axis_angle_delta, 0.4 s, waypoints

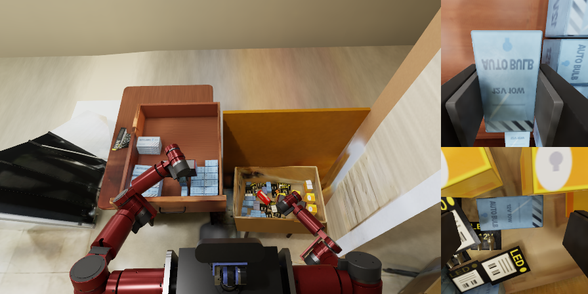R 458 -366 -300, 17 -6 -98, -34 -94 0, 78. L 480 196 57, 7 -2 -100, 1 -100 2, 31. Camera -87 16 1184, 55 0 -84, -2 -100 -1

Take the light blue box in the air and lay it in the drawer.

right position: 0.0 0.0 0.0; rotation: -0.34 -0.05 -0.94 0.1; gripper: 7.8
left position: -0.5 -0.6 -1.7; rotation: -0.32 0.70 -0.64 0.5; gripper: 2.8
